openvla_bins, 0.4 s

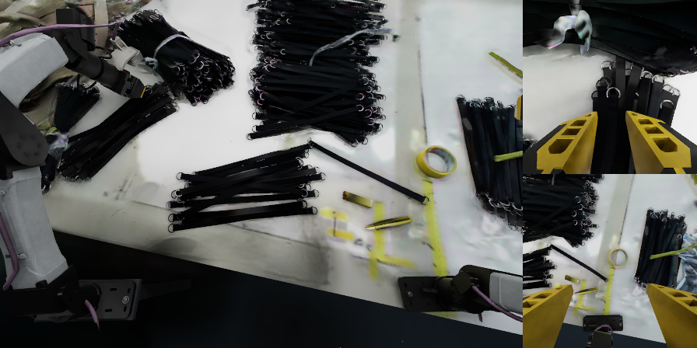R 461 -99 348, -1 -3 100, 100 1 1, 94. L -388 -264 684, 21 0 98, 87 46 -19, 36. Camera 578, 1 -40 -91

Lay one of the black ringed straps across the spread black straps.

128 128 128 128 128 128 255 128 128 128 128 128 128 97
